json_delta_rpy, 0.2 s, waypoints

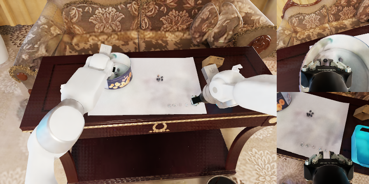R 642 -212 43, 48 6 -87, 24 -97 7, 21. L 902 171 22, 72 0 -69, -19 -96 -20, 25. Camera 86 58 765, 66 -3 -75, -5 -100 0

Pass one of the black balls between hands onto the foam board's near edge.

{"right": {"position": {"x": 0.0, "y": 0.0, "z": -0.1}}, "left": {"position": {"x": -2.8, "y": -1.7, "z": -0.7}, "rotation": {"roll": 0.0, "pitch": 0.2, "yaw": -0.1}}}
